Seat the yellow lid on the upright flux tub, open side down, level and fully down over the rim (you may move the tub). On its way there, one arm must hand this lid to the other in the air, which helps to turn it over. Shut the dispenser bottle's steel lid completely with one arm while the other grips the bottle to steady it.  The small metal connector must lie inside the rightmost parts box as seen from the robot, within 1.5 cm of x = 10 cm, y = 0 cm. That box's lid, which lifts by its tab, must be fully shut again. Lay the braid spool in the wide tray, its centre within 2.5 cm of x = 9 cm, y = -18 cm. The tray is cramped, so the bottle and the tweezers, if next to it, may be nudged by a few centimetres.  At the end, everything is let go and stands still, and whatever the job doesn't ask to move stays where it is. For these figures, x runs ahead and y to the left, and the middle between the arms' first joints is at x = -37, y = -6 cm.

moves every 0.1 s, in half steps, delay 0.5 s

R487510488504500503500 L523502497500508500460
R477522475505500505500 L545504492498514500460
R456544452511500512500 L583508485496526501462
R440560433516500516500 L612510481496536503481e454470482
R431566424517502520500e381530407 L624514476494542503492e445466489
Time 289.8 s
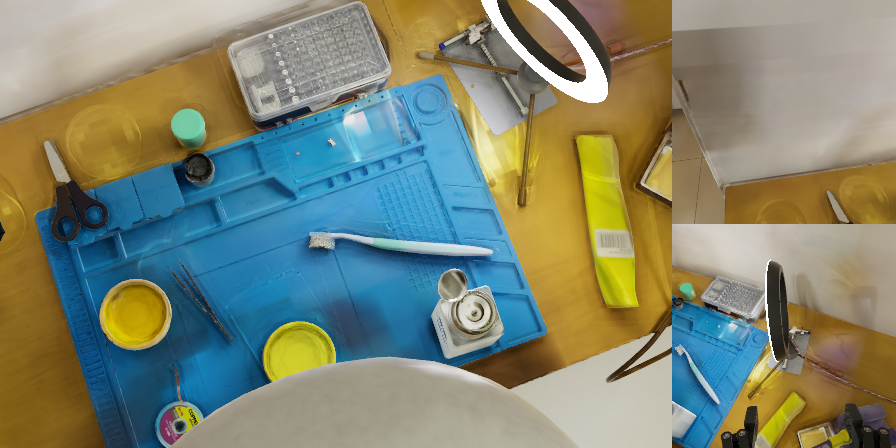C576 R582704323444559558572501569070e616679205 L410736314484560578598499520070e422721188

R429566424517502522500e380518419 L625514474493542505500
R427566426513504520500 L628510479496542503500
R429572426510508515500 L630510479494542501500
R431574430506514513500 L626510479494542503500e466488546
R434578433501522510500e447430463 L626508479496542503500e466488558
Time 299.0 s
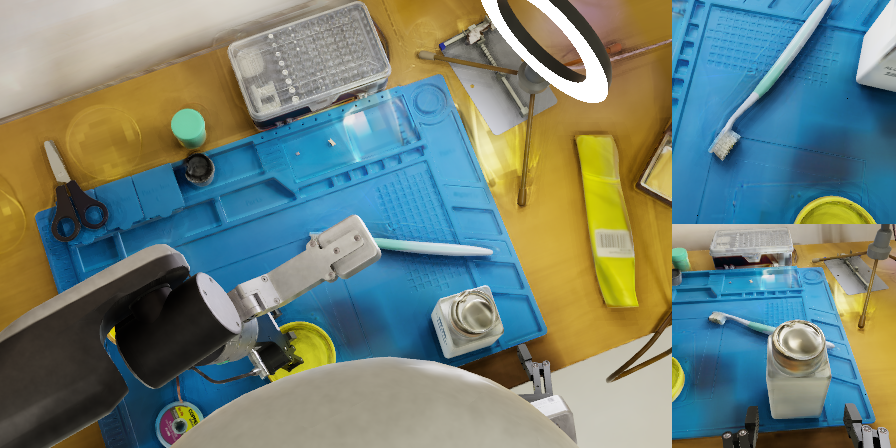C576 R534761281476544587596500527069e597680187 L484773293527595515550500413021e402691244

hold
L502502500500500500494
L502502500500500500494
L500502500500500500489
L500504500500500500491e498476516
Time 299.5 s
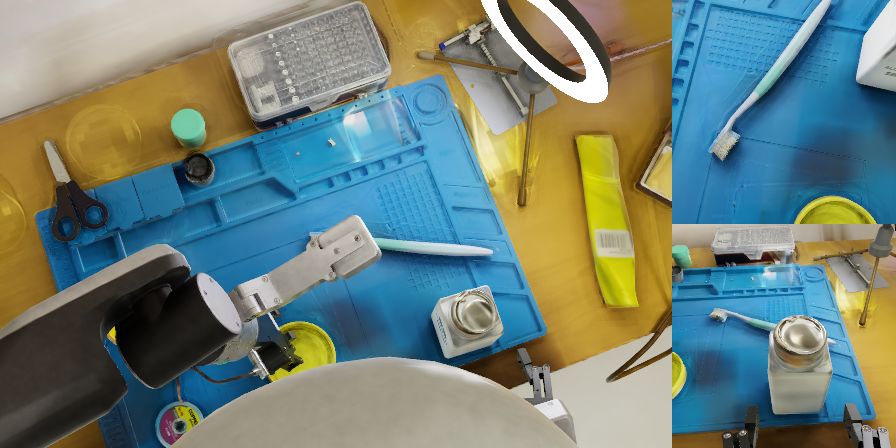C576 R534761281476544586596500527069e598680187 L485773293527595515550500413021e402690245

L500504500500500500493e499472520
L497502506502500502495
L500502502500500500495
Le501492506
hold
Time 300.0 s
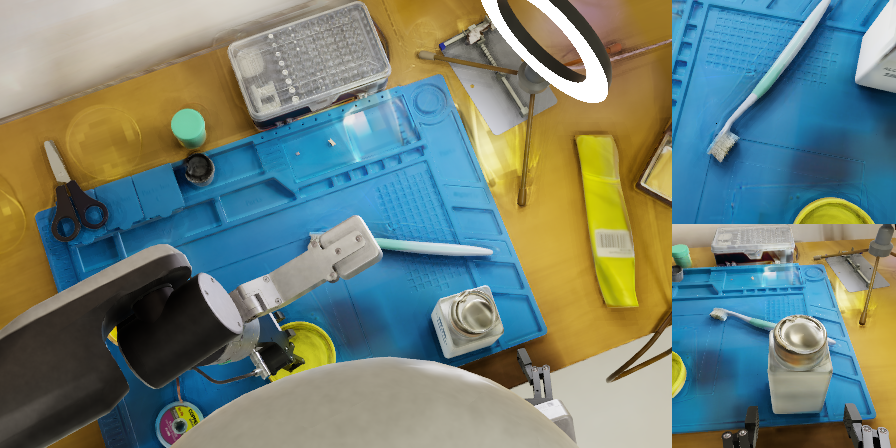C576 R534761281476544586596500527069e598680187 L485774292527595515550499413008e402690246

hold
L500502500500500500504
hold
R496492487494496511500 L500480500
R491486477489490523500 L500460500
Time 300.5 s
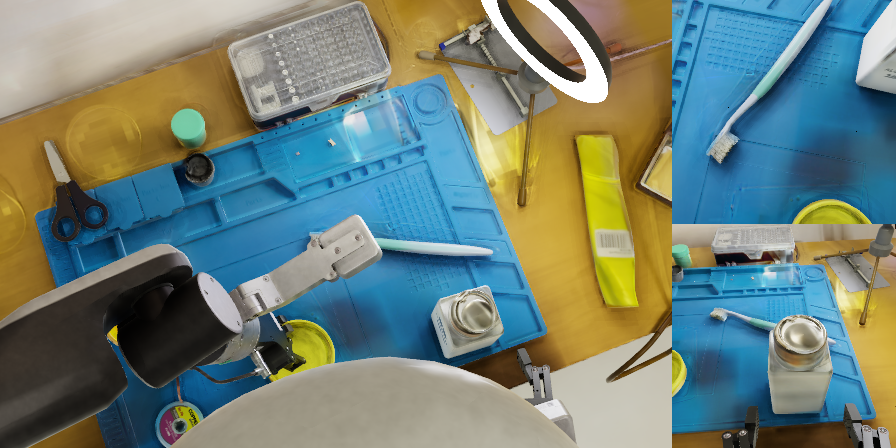C576 R534761281476544586596500527069e598680187 L485774293527595515550500413003e402686248

R487474460479482538500 L495426505512504487500
R481466447471476549500 L489406507523508477500e435434455
R472460452471472551500e603448607 L475412507535510464500e418432416
R467458461471472553500e592468625 L471424504544512457500
R446454483471470553500 L462434495542512457500
R433452501471472551500 L466434495542512455500
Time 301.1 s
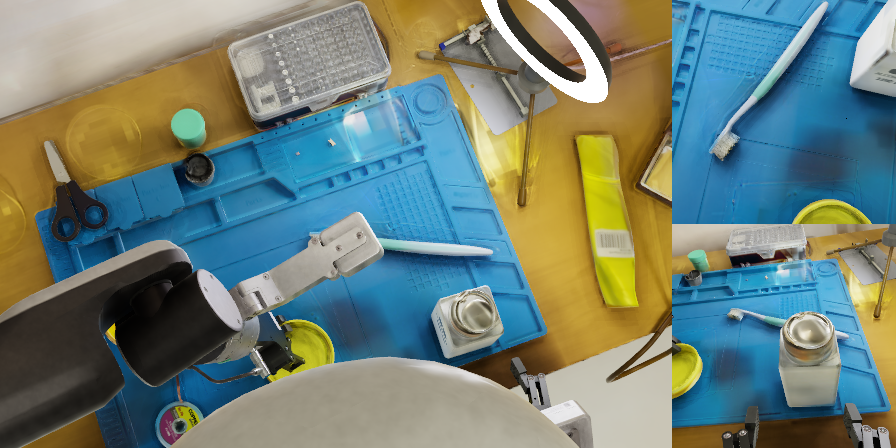C576 R531759277465546582594515531069e604676191 L485768293529594516549500413003e400684246

R418444521475472553500 L466438497540512455500
R413442533474472555500e513558582 L466442495540512455500
R412440539474474555500e496576562 L466440499542512455500
R412444537475474553500 L466442497540514455500
R414442541474476555500 L468442500540514455500
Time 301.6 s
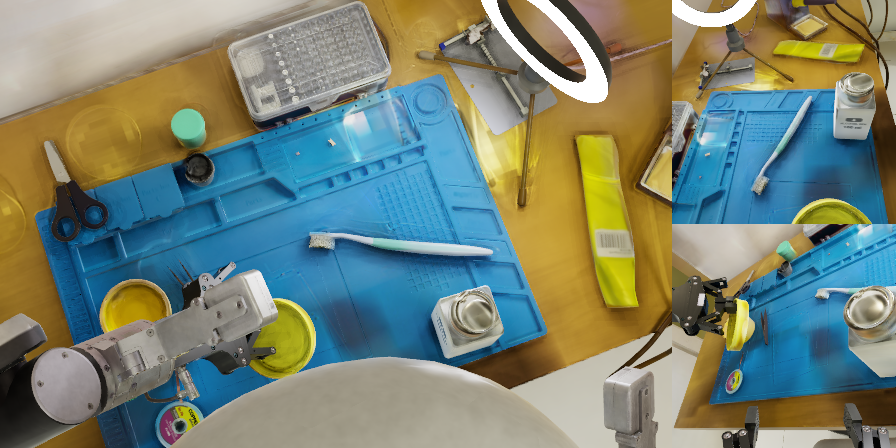C576 R519747268424537554560571536069e624670217 L481744295566561543540519410003e383672223

R413440545474478555500 L472442500542512455500e514548514
R430452537482484544500 L480454501533510466500e516548514
R448462529488488533500 L488470502521506477500
R474482515494494515500 L494482503512504487500
R491492507 L500494502
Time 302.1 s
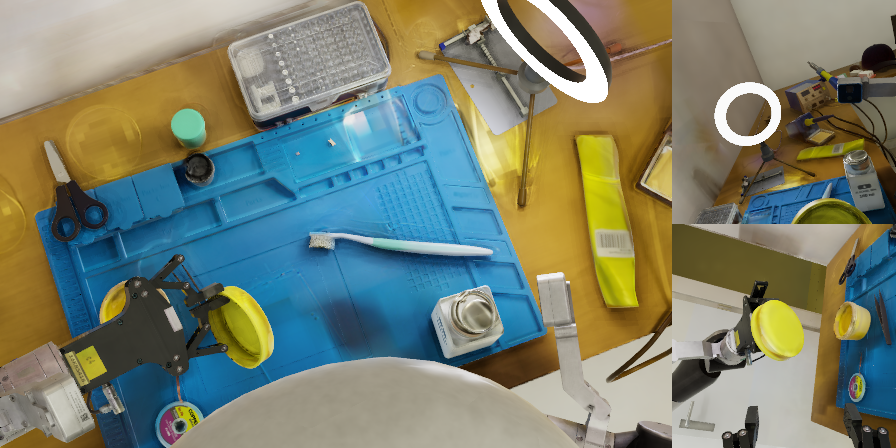C576 R497733274403503526508598519069e623687232 L473726294589507546540537416003e381674211

L500494502
L500494502
L500494500
L502496500
hold
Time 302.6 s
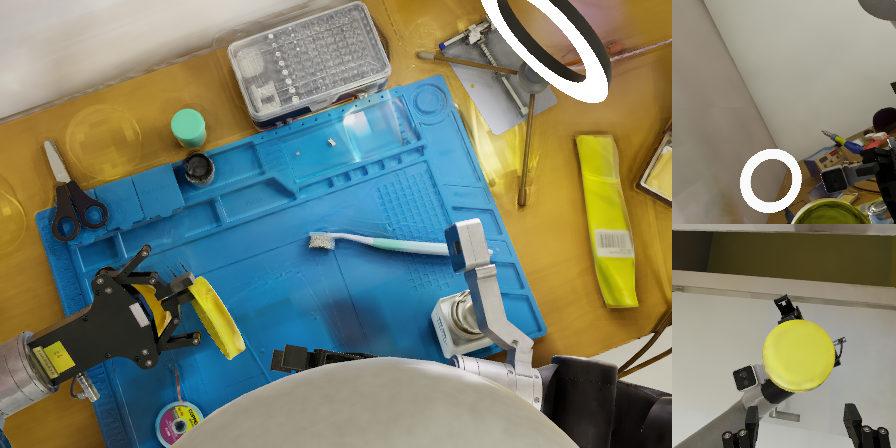C576 R486726280403482517483598508069e614704236 L470719294590483540543544421003e384682214

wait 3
R481496510
R461490519
R455486518498500502500
R457488516
R464492511
R473492508
R486496502
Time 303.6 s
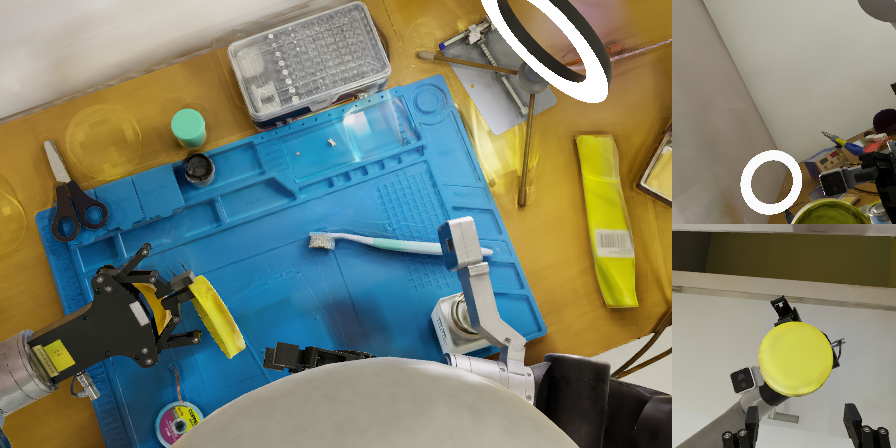C576 R482725282403483518484598508069e612706236 L470718295590483540543544421003e384682214

R496500499
hold
hold
R500502498500500502494
R500502498500500502494
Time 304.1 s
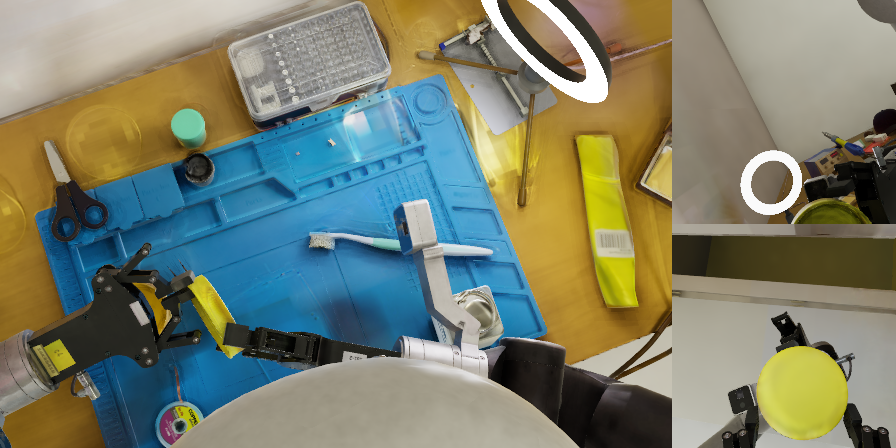C576 R474723284403482518483598507069e606712237 L470718295590482540543544421003e384682214

R500500500500500500488
R500500500500500500488
R500500500500500500488
R500500500500500500494
R500500500500500500494
R500500500500500500494
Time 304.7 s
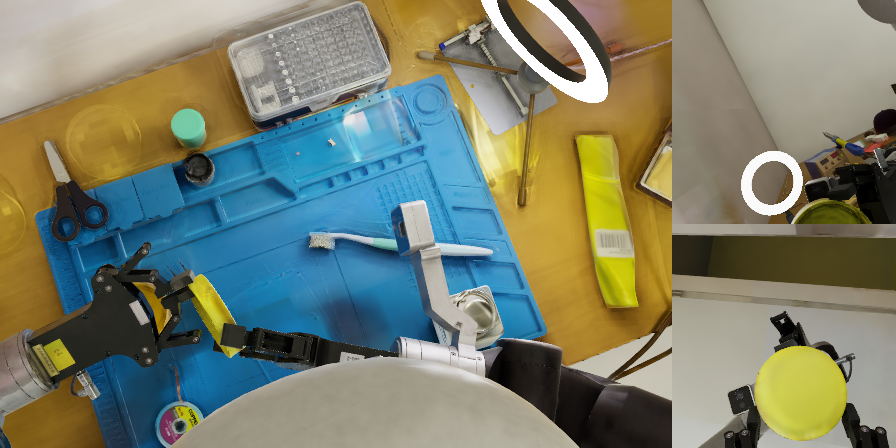C576 R474723284403482518483598507066e606713237 L470718295590482540543544421003e384682214

R500500500500500500504
hold
hold
L500500500498500500515
L500500500500500500515
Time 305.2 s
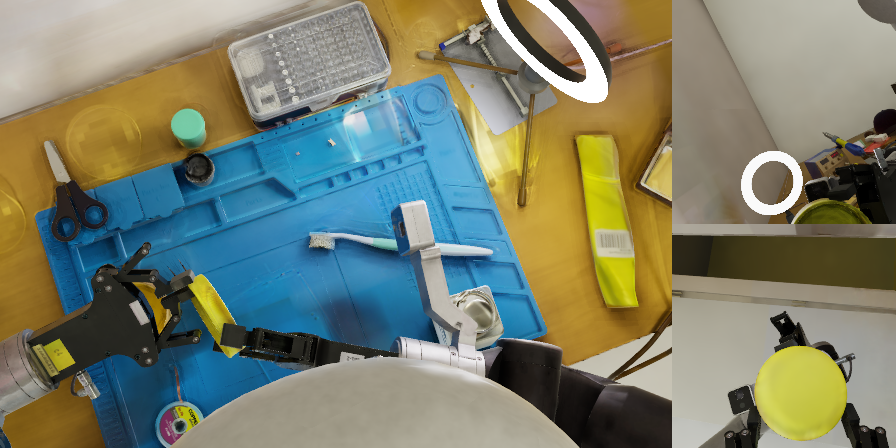C576 R474723284403482518483598507066e606713237 L470718295590482540543544421003e384682214

L500500500500500500512
L496498503
L498498502
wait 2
L483498492
L470496482
L449504475494496503500
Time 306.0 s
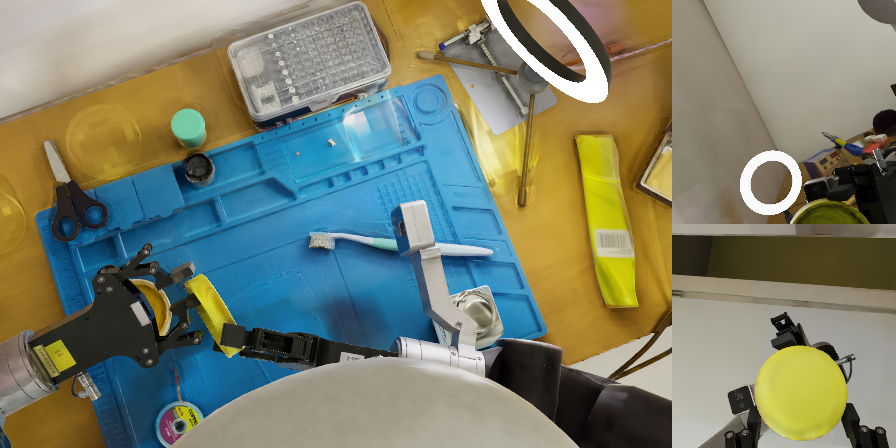C576 R474723284403482518483598507066e606713237 L470718295590483540543543421017e384681213

L435508473489492505500
R498508500509496491500 L429534488472482514500e489466434
R498516502519494482500 L431560505455472522500e491462430
R497528506535490468500 L432564507451468522500
R495538507546486460500 L434564507451470522500
R497538510548486458500 L434564507450472524500
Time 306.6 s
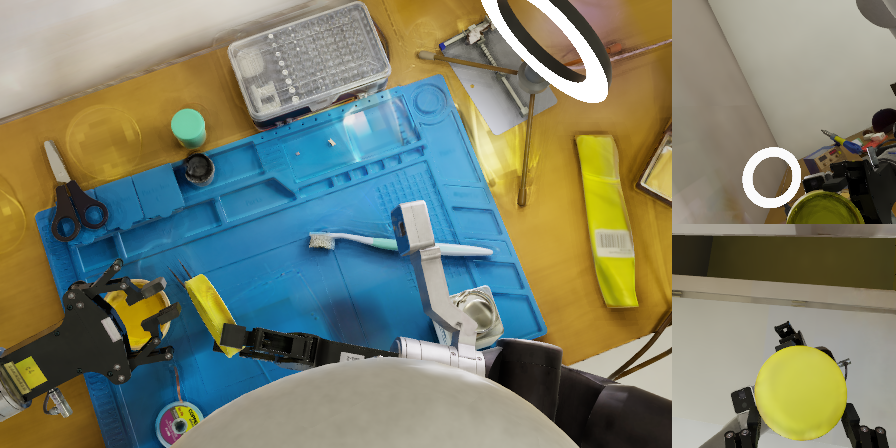C576 R474723284403482518483598507066e606712238 L461719290589485543545541421017e382677207

R495538507548486456500 L436562510450470524500
R493538505548484456500 L438560510453470522500
R495536507548484458500e489506537 L438556512455472522500
R495536507548484458500e480512532 L452542512465478518500
R491532507546486458500 L468526510476484513500
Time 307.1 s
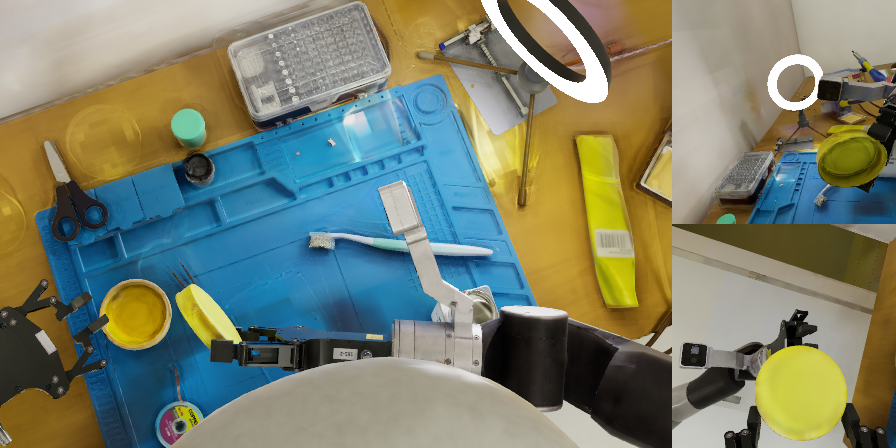C576 R473731284400504507507594534066e608711245 L444735292575524562559518421017e380668195

R489530507546486458500 L487512506487494504500
R487530506548484460500 L501498506
R487530504548484460500
R487530504546484460500
R488520502534488470500
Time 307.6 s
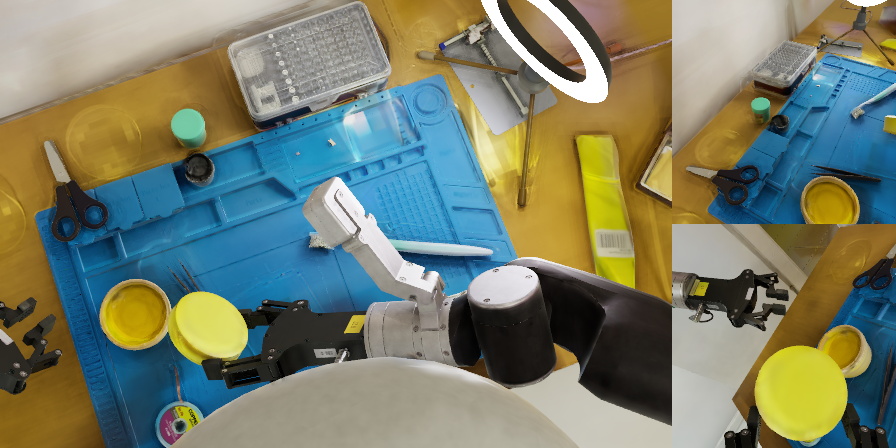C576 R472745286412548506535556575066e605712256 L428752294549564559577500436017e380664192

R488514502525492479500
R494510499512494489500
R494502497
hold
hold
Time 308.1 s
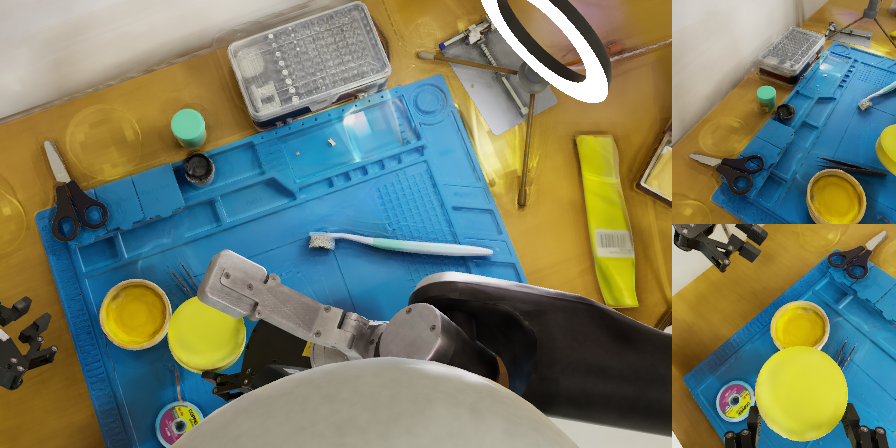C576 R471754288434572521536507593066e594717264 L428752295550564558576499435017e380665193

hold
R487506506501502504500
R474512513503502508500
R453522520506500515500
R438528526508498519500
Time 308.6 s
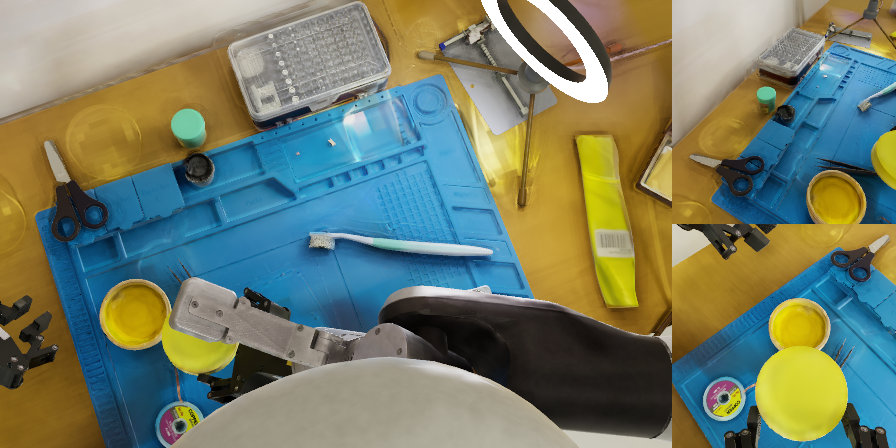C576 R470755288437574523534500594066e589719267 L428752295550564558576499435017e380665193

R444530523506498515500
R453528522504500513500
R470524512503500506500
R485522504
R488510502
R485502504
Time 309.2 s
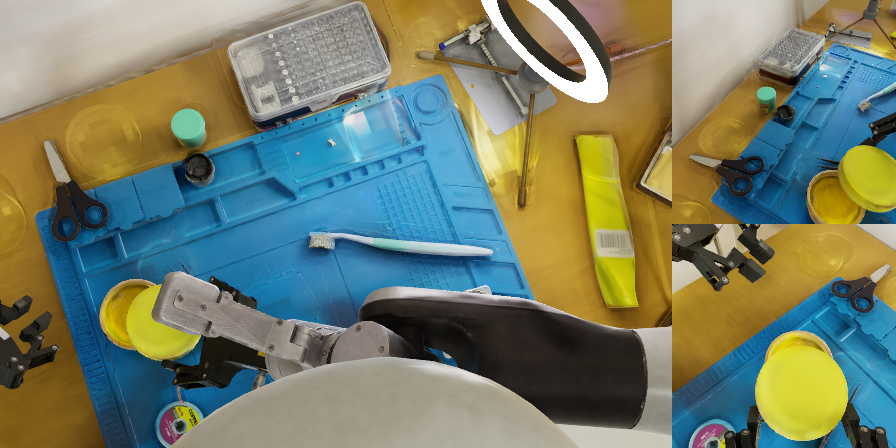C576 R460760292428565526534500594066e587720269 L428752295550564558576499435017e380665193

R485500506
R485500504
R492502501497500494500
R496504499494500487500
R495500505494502483500
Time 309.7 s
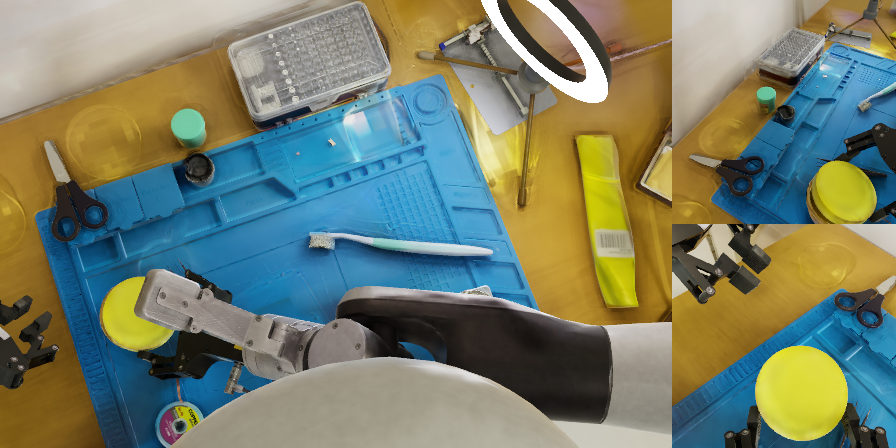C576 R454765295426561527534499594066e582721270 L428752295550564558576499435017e380665193

R495500505492502481500
R496500503496500487500
R495504505499500494500
R499512504
R500512502
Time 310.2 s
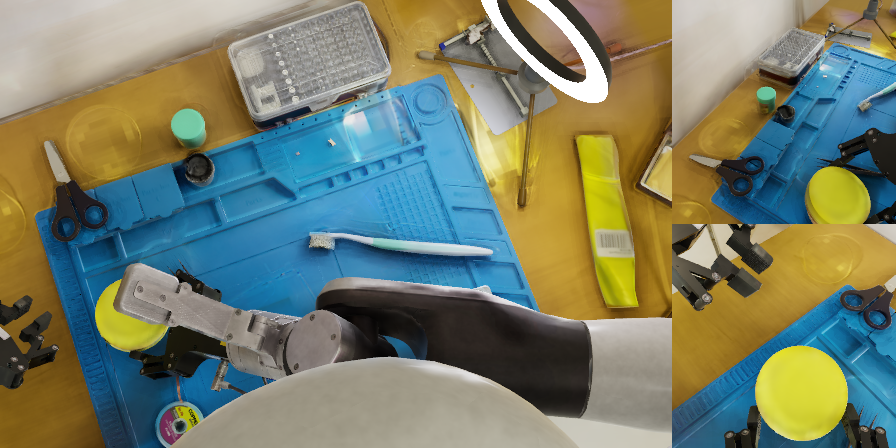C576 R453767295432569525534500594066e577722271 L428752295550564558576499435017e380665193

R500506500
R502502498
Re502494512
Re502494512
hold
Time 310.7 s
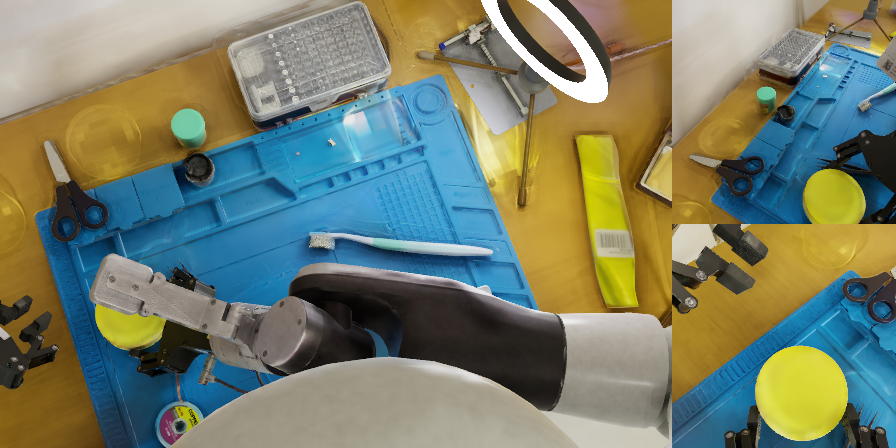C576 R452768296436574523534500594066e572723272 L428752295550564558576499435017e380665193

hold
hold
R502502500500500500514
R502502500
R500500500
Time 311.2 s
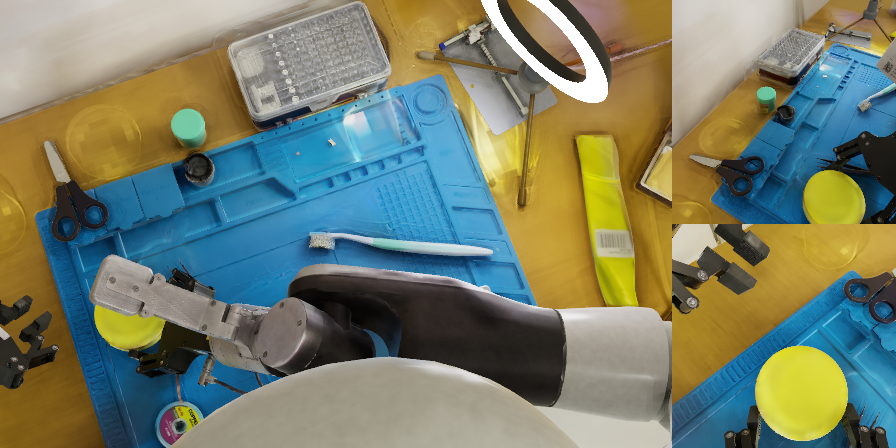C576 R452768296436574523534500594066e573723273 L428752295550564558576499435017e380665193

hold
hold
hold
R511484495
R521472491
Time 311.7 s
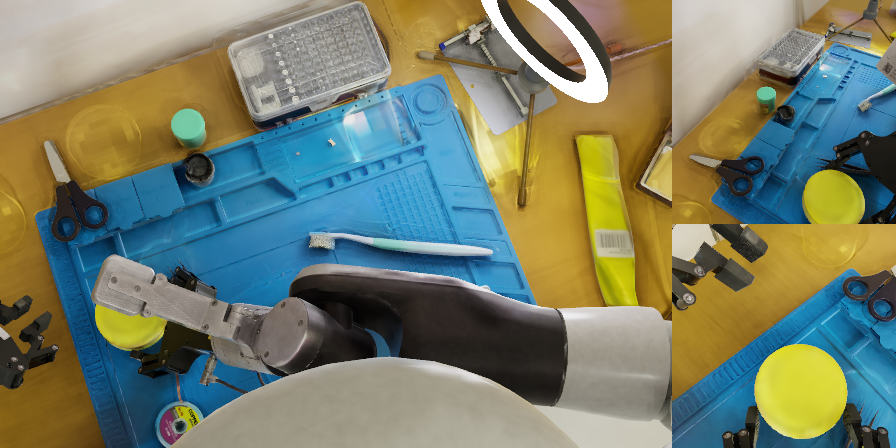C576 R452768296437574523534500594069e573723273 L428752295550564558576499435017e380665193

R526446514497512496500
R525426536495522491500
R505418565491534489500
R496430586488544484500e402500527
R500492593492544485500
R508554588492542485500e452492526
R508570543489526490500e491484537
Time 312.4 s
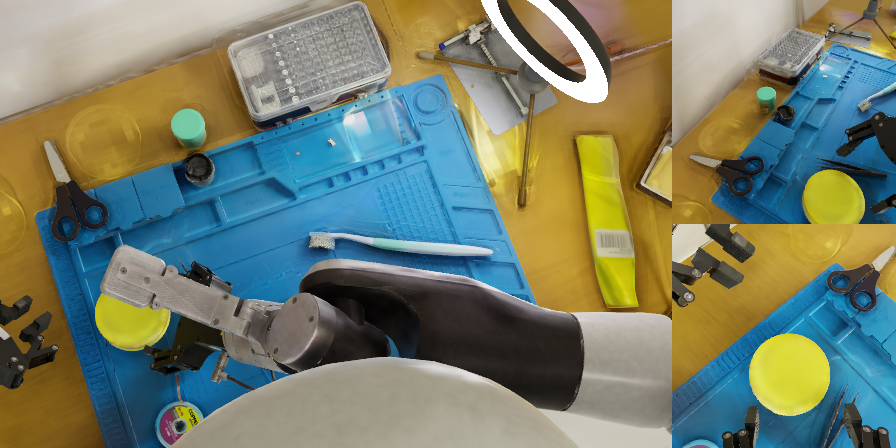C576 R458759298442577526541500591069e571723271 L428752295550564558576499435017e380665193

R514552534499512490500
R506524515501506496500
R501506504
Re503496508
hold
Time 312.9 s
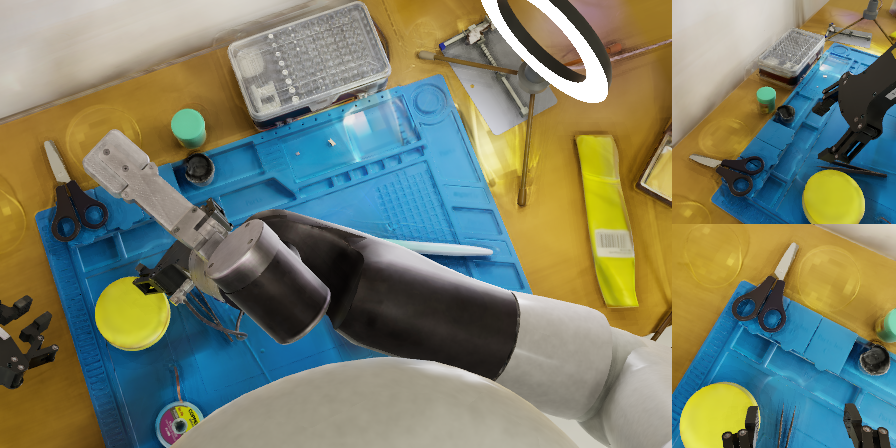C576 R459762316462586534569501572069e558725273 L428752295550564558576499435017e380665193

R501500504
hold
hold
hold
hold
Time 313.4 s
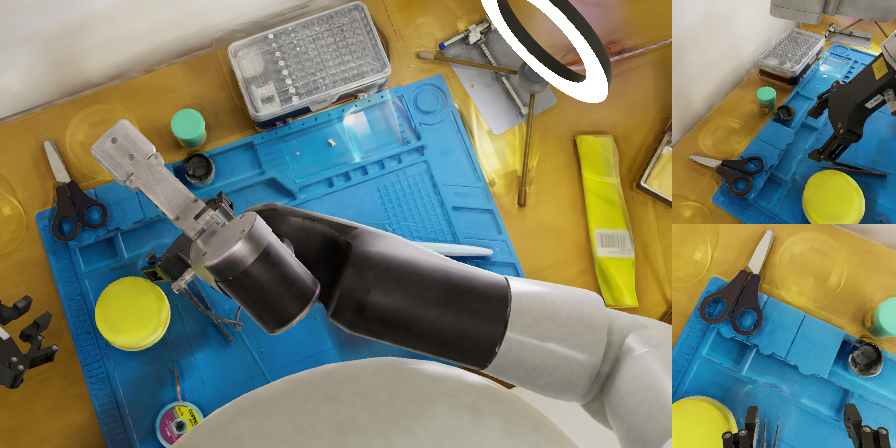C576 R460765317464587535571500571069e558723275 L428752295550564558576499435017e380665193

R498506502496502497460
R496512503495504495460
R491510507495504495460e483486524
R489512507493504495462e482482532
R492512513497506492474
R491514509495506493491
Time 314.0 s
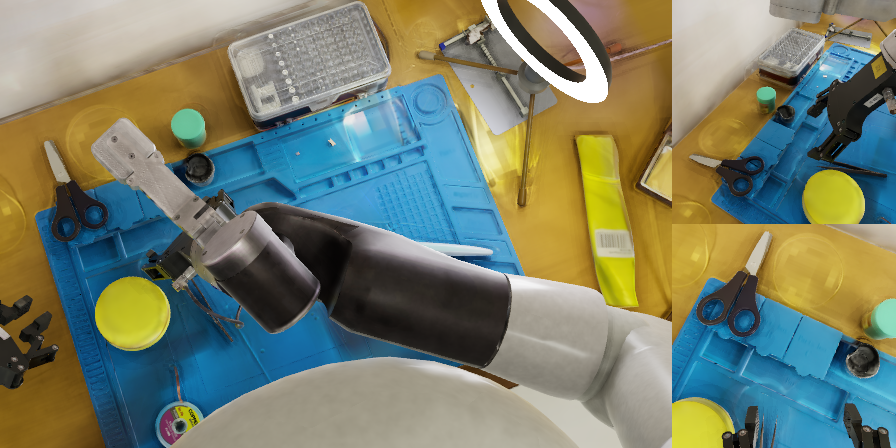C576 R460766318466587535571500570057e558723277 L428752295550564558576499435017e380665193

R488514502493506495500e480480528
R491514507495506493500e483474536
R494512515499502494500
R495514509497502496500
R494516503497500496500
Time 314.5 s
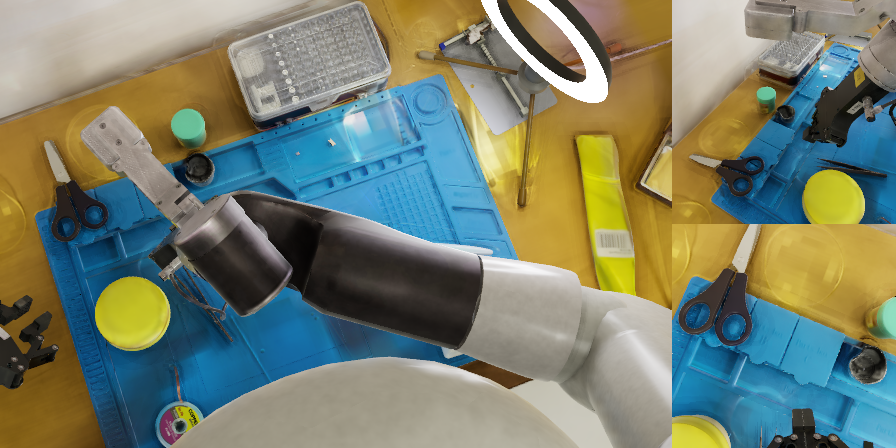C576 R458770319472591531574500567000e553721280 L428752295550564558576499435017e380665193

R494516501496500497500e492478527
R493508505e502476533
R499504510504498501500
R497500510506498503500
R499500508
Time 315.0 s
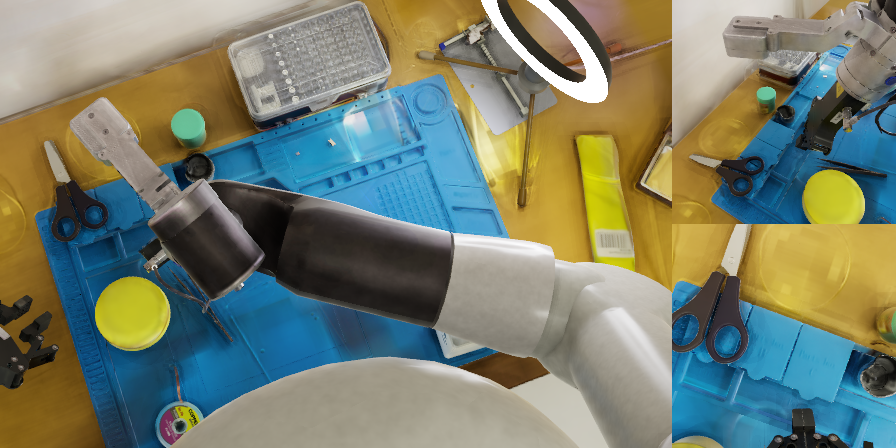C576 R457774320477593528577500564000e549717285 L428752295550564558576499435017e380665193

R499500506e504490513
Re503492510
R499492506509500507500
R497484508517502512500
R498472516517502512500
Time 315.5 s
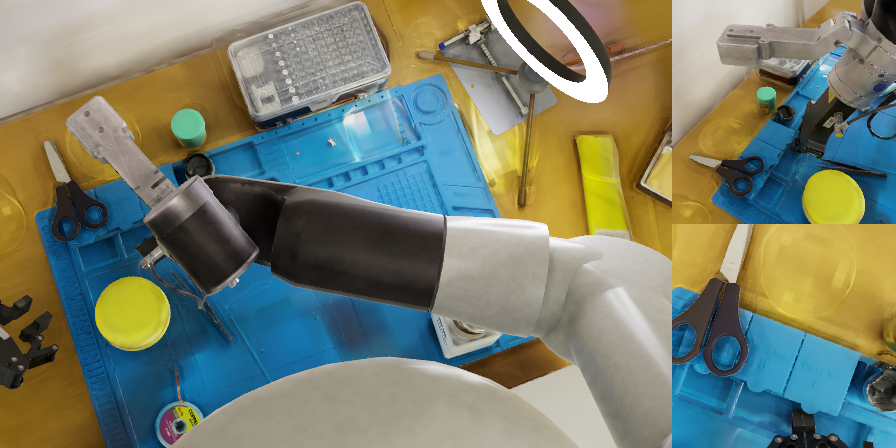C576 R455776322476593528576500565000e549714289 L428752295550564558576499435017e380665193

R495464520515500512500
R493464519511500508500
R493466521507500505500
R488466531507500507500
R487472537509500507500
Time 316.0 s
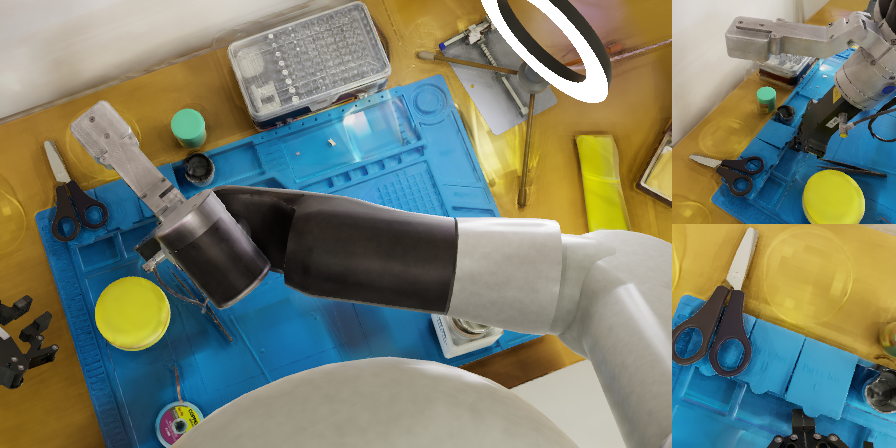C576 R455774323471589534577500564000e552714290 L428752295550564558576499435017e380665193

R489480535509500507500
R490488531507500505500
R496496518
R499498506
hold
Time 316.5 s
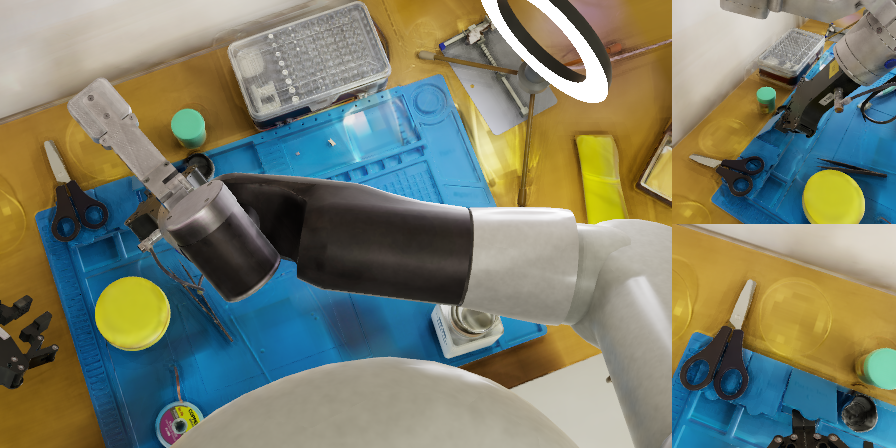C576 R452765330464583542576500565000e554712292 L428752295550564558576499435017e380665193

hold
R509492479500500502540
R518486458500500502540
R528490427500480502540
R533492406500458502531
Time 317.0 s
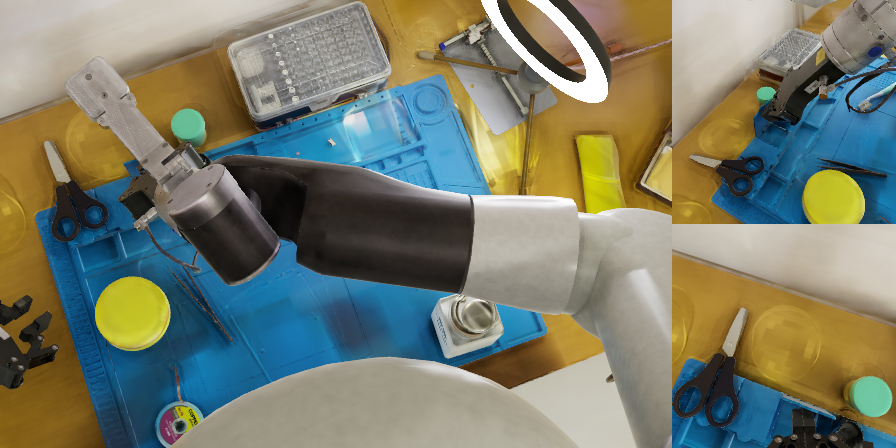C576 R451763334462581545576500564000e556711293 L428752295550564558576499435017e380665193

R537504404502442500519
R530508409502432502509e583466515
R532510415502430500500e572454522
R532510413502430500500
R530508415502430502500
R529506419504430503500
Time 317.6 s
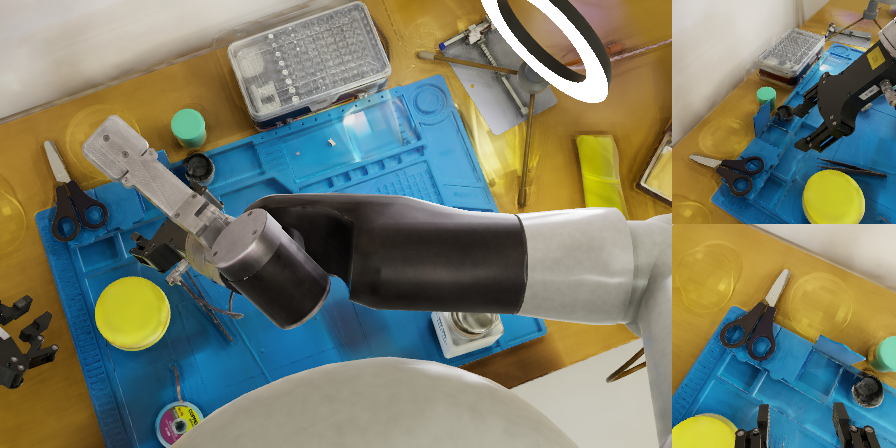C576 R455761317451580536561502579055e566710293 L428752295550564558576499435017e380665193

R527506419504430503500
R525506417502432502500e495468522
R520506440504448503500e490484513
R514504453502462502500
R507502475500480500500
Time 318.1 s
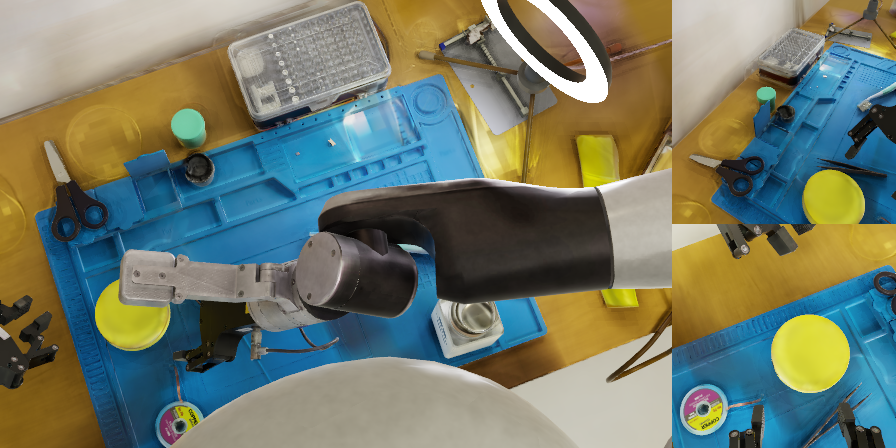C576 R462763292437578497498502600060e581698299 L428752295550564558576499435017e380665193

R501500496
hold
hold
hold
R491508495500498500500
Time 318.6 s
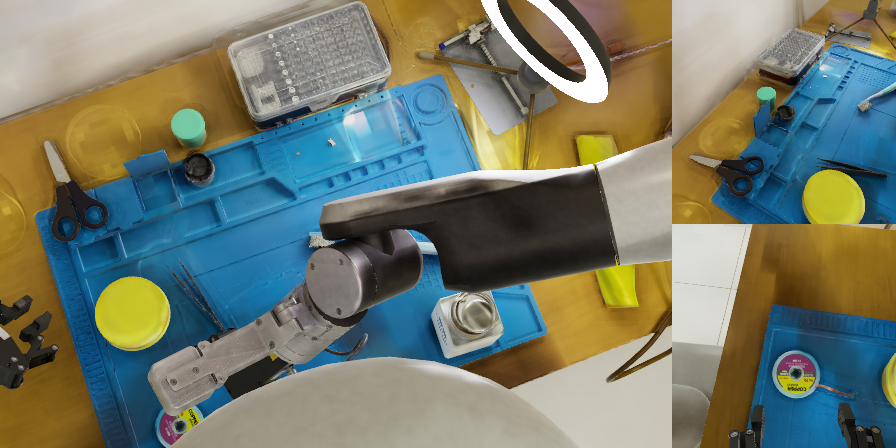C576 R467764274444577468450500587060e579691304 L428752295550564558576499435017e380665193

R483516492
R480522487500496500500
R478524487500496500500
R480524487500496500500
R480522487
R483520488
R485518488500498502500
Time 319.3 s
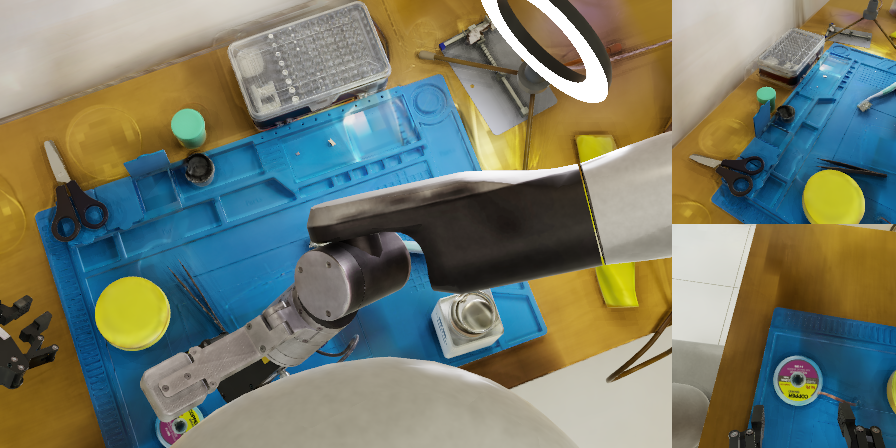C576 R464767273445577467449500586060e576692305 L428752295550564558576499435017e380665193

R487518490
R489516492
R495510495
R500506498
R502506500
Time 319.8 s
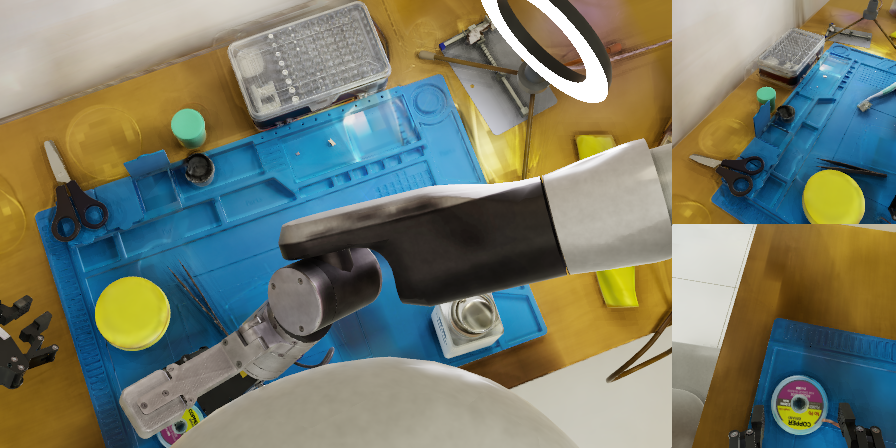C576 R460772270445577466447500585060e570695304 L428752295550564558576499435017e380665193

R502506500
R502506500
R504506501
R504506501
R504506501
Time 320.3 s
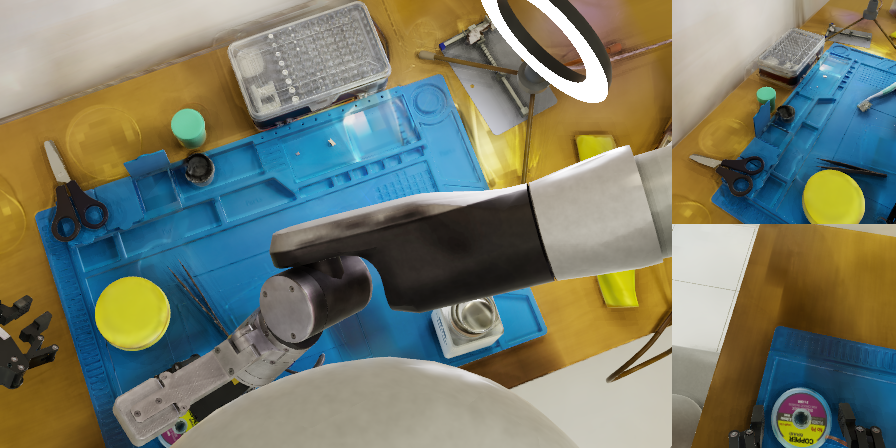C576 R458773269445576465447500584061e568696304 L428752295550564558576499435017e380665193

R504506501
R504506501
R504506501
R502506500
R504506501
R504504503500500498494
R504502503500500498494
R504502503500500498488
R501502504502502498488
R501502504502502498488
R501502504502500500488
R501502504502500500488
R501502504500502500494
R501502504500502500494
R501502504500500500494
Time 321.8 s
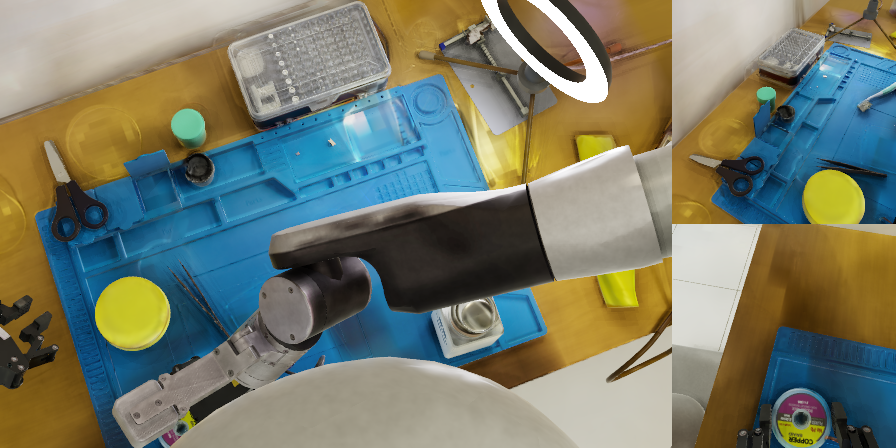C576 R458773269446576465446500584048e568696304 L428752295550564558576499435017e380665193

R501502504502500500504
R501502504
hold
hold
hold
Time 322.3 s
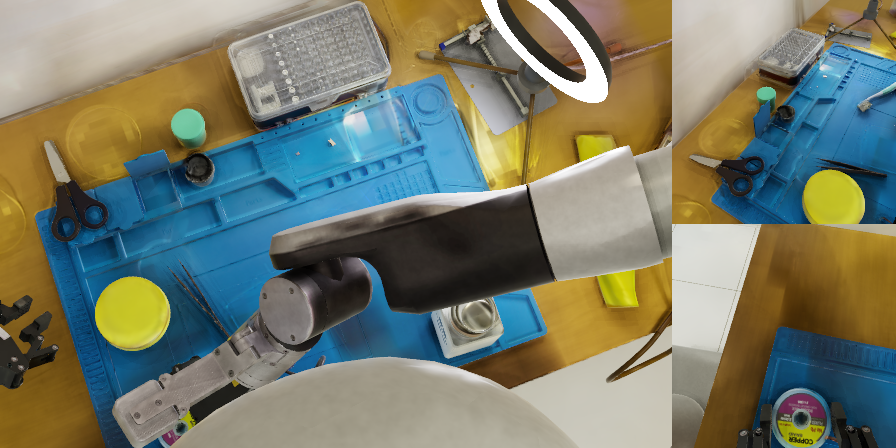C576 R458773269445576465447500584048e569696304 L428752295550564558576499435017e380665193

R502480500 L519502511497500504500
R502458500 L538506521493500507500
R514444518498524502500 L577506541488502511500
R533442539497546504500 L603510556484502514500
R556468548498560502500 L622506565484506514500
R562486551498566502500e601536427 L622506565484506514500
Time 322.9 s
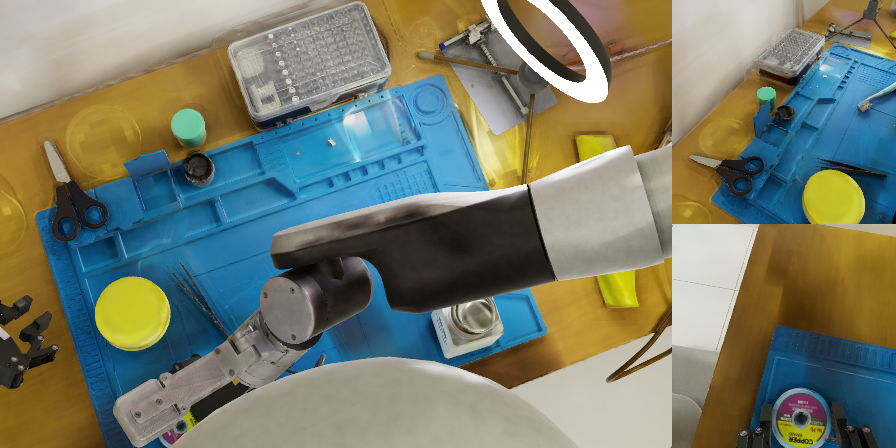C576 R459773270446577466447500585048e570696303 L428752295549565558577500436017e380665195

R566496547496568501500e592538415 L620508567484504514500e553562634
R567498545496568503500 L620510567482504516500e573564635
R565496545496568503500 L620518565484504512500
R562496547496568503500 L618520570489504509500
R562496549497568504500 L607530573493502505500
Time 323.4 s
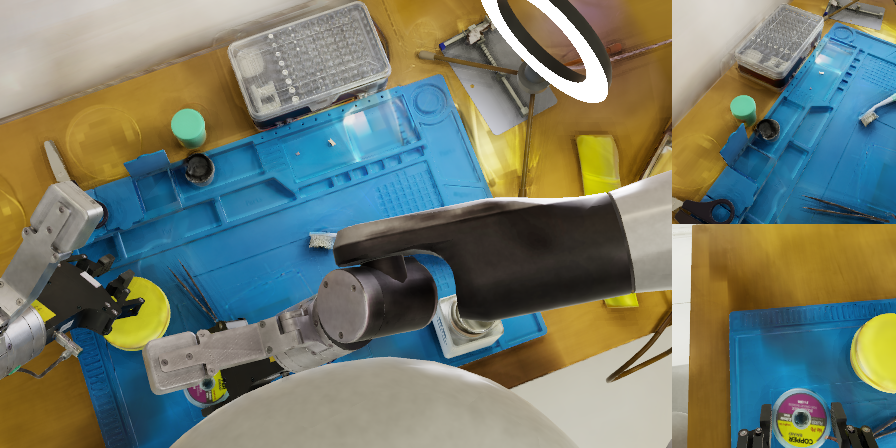C576 R468764281438577489481498598048e585696298 L449756307540579547577500436017e383673216

R562496551497568504500e520534428 L603534576
R560496550496568503500e506540428 L573530556
R558498546495570505500 L552524535
R556496550497568506500 L522514517e527490524
R556498550497568504500 L508504503e508486513
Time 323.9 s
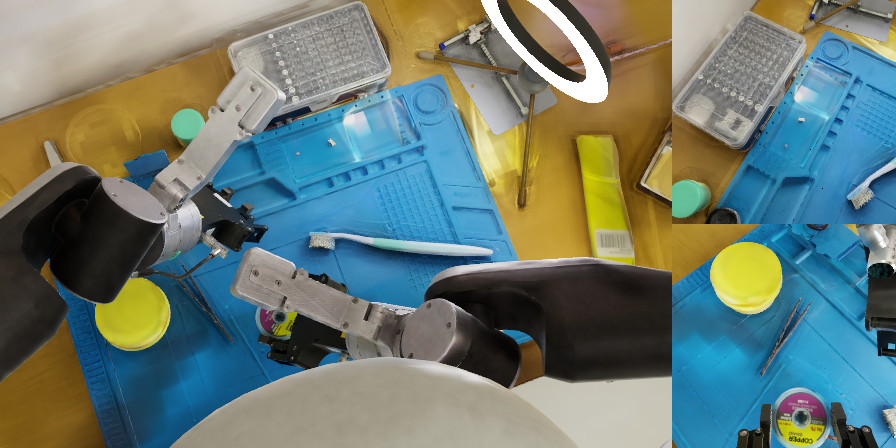C576 R488764299445577534550498586048e601704278 L480762327530589535576500434017e403686249

R543496542499554504500e465548443 L496500503
R526496530497540506500e467542443
R515502512496522503500
R498498502499506504500
R496496499
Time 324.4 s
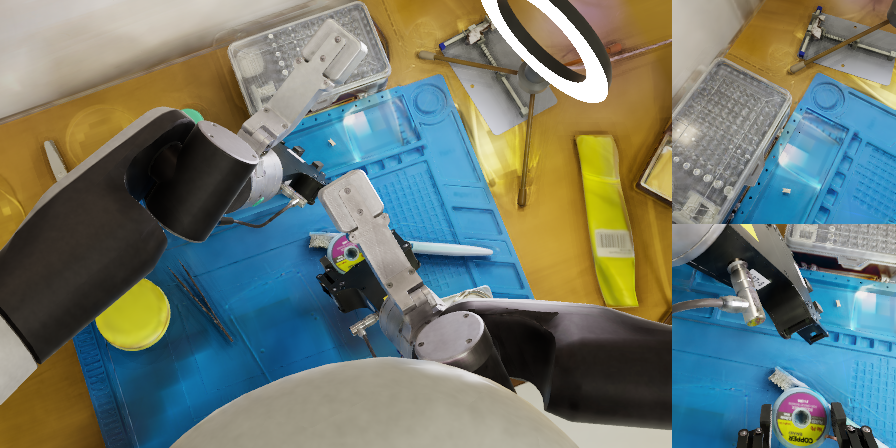C576 R504764313473577558589498545048e602711265 L492766335531589534575500434017e417688260

R496498499
R494498499
R496496499
R496496499
R496498499
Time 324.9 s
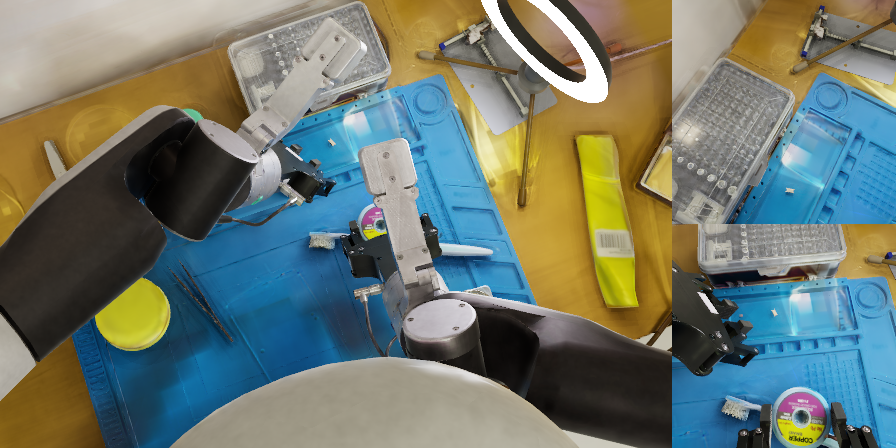C576 R510764318486576563597498523048e597718258 L491766335530589535575500434017e417687260

hold
hold
hold
hold
L509504509496500503500
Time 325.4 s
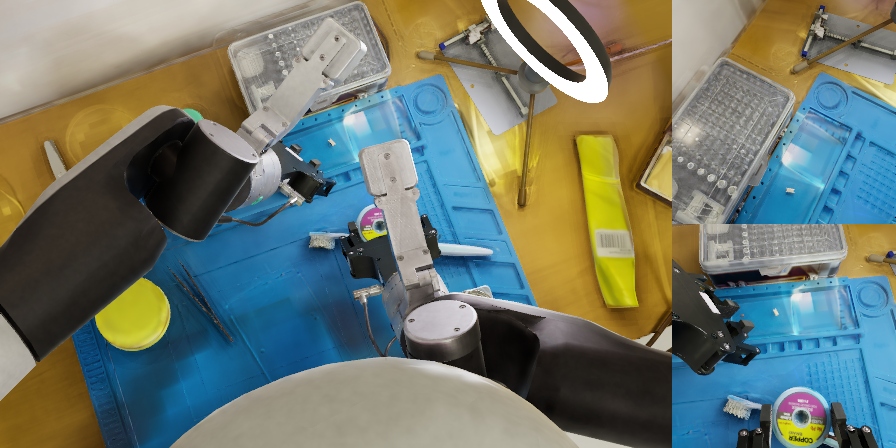C576 R510764318486576563597499523048e597718258 L491766335530589535575500434017e418687261

L520508519491500505500
L531508528491500507500
L532512533491500509500
L529514526493502507500
L519518521
L508520513
L505520509e523494507
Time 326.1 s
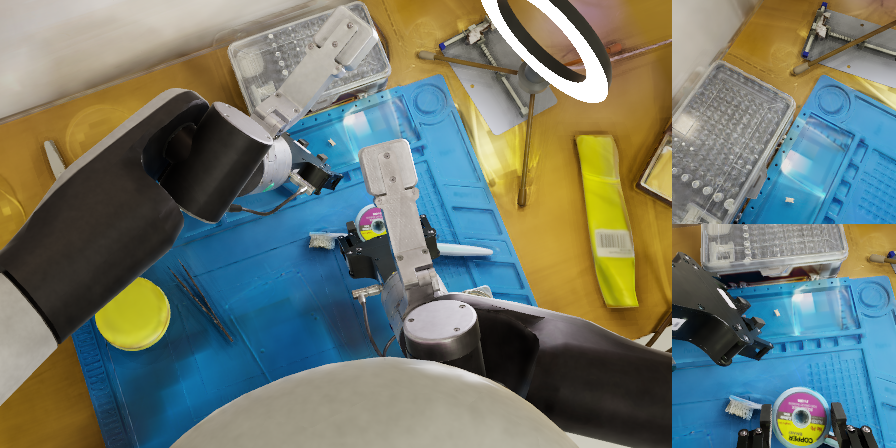C576 R510764318485576563597500523048e597718257 L494768339527592530576500435017e424686264

L501516504e517494506
L501510504
L501504504
hold
hold
